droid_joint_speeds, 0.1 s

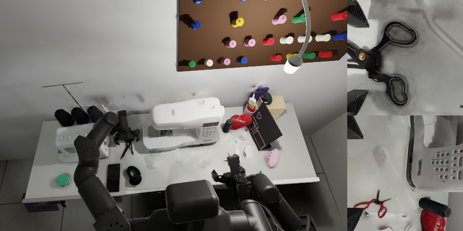R joints 29 -43 -21 -158 -121 63 -81, 268 -224 167, 56 8 -83, 15 -99 1, 108. L joints -87 37 -113 -55 151 56 47, 490 308 11, -4 6 -100, 16 -98 -6, 103. Camera 20 45 1293, 45 -2 -89, -5 -100 -1

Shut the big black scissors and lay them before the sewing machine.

[0.00, 0.00, 0.00, 0.00, 0.00, 0.00, 0.00, 0.00, -0.28, -0.13, -0.56, -0.06, 0.23, -0.14, -0.17, 0.05]
